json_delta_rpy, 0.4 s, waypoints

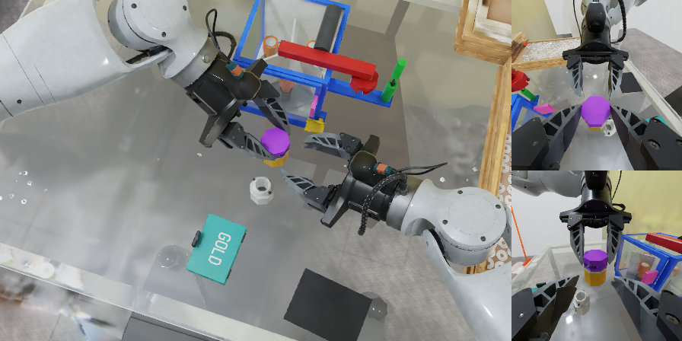R 395 -25 142, 23 92 -31, 97 -25 0, 56. L 404 17 161, -19 -75 -64, -97 25 0, 40. Camera 123 -42 834, 32 10 -94, 30 -95 0

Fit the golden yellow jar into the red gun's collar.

{"right": {"position": {"x": 8.5, "y": 37.3, "z": -12.5}, "rotation": {"roll": -1.1, "pitch": 0.4, "yaw": 0.1}, "grip": 0.71}, "left": {"rotation": {"roll": 0.0, "pitch": 0.1, "yaw": 0.0}, "grip": 0.00}}
